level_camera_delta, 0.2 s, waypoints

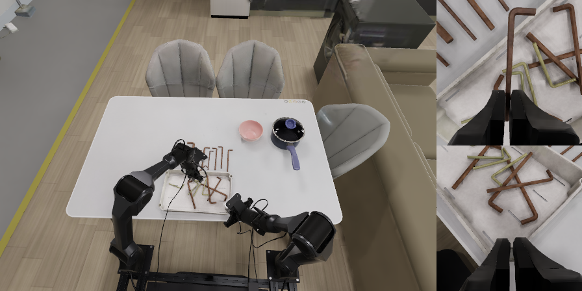R 51 992 341, -48 72 50, 72 0 70, 2. L -120 972 481, 5 100 3, 70 -2 -71, 4. Camera 1045, 0 83 56, 100 0 0

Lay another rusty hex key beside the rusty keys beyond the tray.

R501502499499500499501 L478504527497477501496
